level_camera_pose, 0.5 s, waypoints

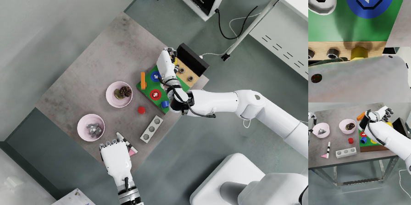R 81 913 327, 35 87 35, -72 1 70, 44, tips -40 119 191, -44 179 207, -50 121 152, -70 125 143, -91 131 136. L -123 795 -23, -11 88 46, -20 -47 86, 25, tips 22 98 202, 22 159 213, 33 118 159, 55 122 155, 77 127 151. Camera 1001, 0 99 16, 100 0 0
R520728332535587535428501570044t500500500i500500500m500500500r500500500l500500500 L469699244489588546480453586025t500500500i500500500m500500500r500500500l500500500

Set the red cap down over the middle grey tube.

R518719323532588535423502564050 L469699244489588546480453586030t500501500i500499500
